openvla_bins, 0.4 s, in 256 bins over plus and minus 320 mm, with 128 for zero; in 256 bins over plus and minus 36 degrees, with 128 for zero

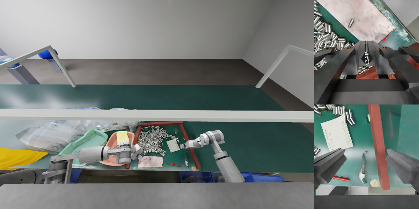R 253 352 874, 0 48 88, 100 -1 0, 74. L -131 419 862, 12 58 80, -75 59 -31, 6. Base. Camera 966, -1 -72 -70

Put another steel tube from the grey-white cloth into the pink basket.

128 128 128 128 128 128 255 92 91 126 153 88 94 3 128 128 128
